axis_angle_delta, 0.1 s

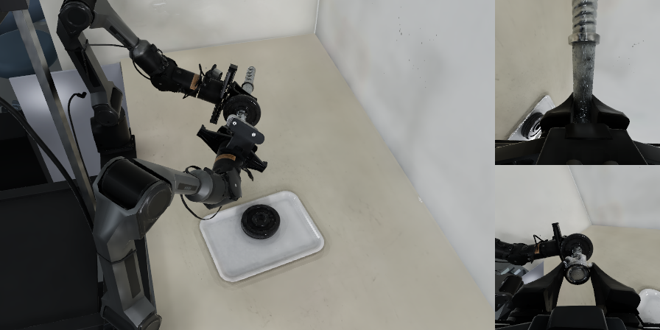R 283 60 226, 36 91 -23, 77 -43 -48, 46. L 347 192 191, 88 -36 -32, 37 8 93, 22. Camera 98 -745 994, 17 66 -73, 97 -25 0

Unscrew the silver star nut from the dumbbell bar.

right position: -0.2 0.0 0.1; rotation: -0.34 -0.91 0.22 34.7; gripper: 4.0
left position: 0.0 -0.2 0.0; rotation: -0.19 0.54 -0.82 0.2; gripper: 0.0
